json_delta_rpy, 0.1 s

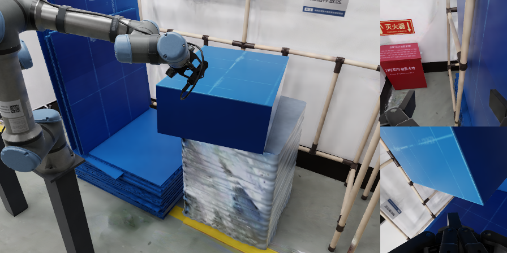R 344 -681 1053, 75 45 -49, -65 30 -70, 0. L 369 368 1079, 84 3 -54, 1 -100 -3, 87. Camera -507 -1305 1463, 70 48 -54, 57 -82 1

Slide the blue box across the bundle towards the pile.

{"right": {"position": {"x": 21.0, "y": -35.8, "z": -7.9}, "rotation": {"roll": -0.1, "pitch": -0.6, "yaw": -0.2}}}
